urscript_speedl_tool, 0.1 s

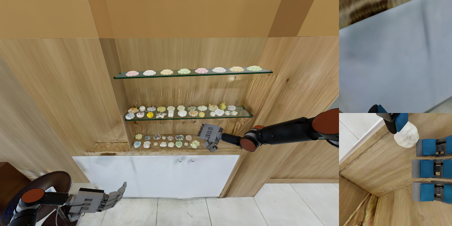R 289 600 557, 67 72 19, 21 6 -98, 17, tips -98 -66 136, -93 -103 130, -61 -107 118, -37 -125 116. L -426 765 342, -27 37 89, 96 4 27, 145, tips -105 36 147, -157 205 127, -127 222 126, -95 235 127. Base. Camera 691, 0 53 85, 100 1 0

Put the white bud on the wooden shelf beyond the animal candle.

speedl(in_tool([0.000, 0.000, 0.000, 0.00, 0.00, 0.00]), a=5) # right
rq_move(226) # right
set_thumb([0.000, 0.000, 0.000]) # right
set_index([0.000, 0.000, 0.000]) # right
set_middle([0.000, 0.000, 0.000]) # right
set_ring([0.000, 0.000, 0.000]) # right
speedl(in_tool([0.000, 0.000, 0.000, 0.00, 0.00, 0.00]), a=5) # left
rq_move(1) # left
set_thumb([0.000, 0.000, 0.000]) # left
set_index([0.000, 0.000, 0.000]) # left
set_middle([0.000, 0.000, 0.000]) # left
set_ring([0.000, 0.000, 0.000]) # left
set_base([0.000, 0.000, 0.00])
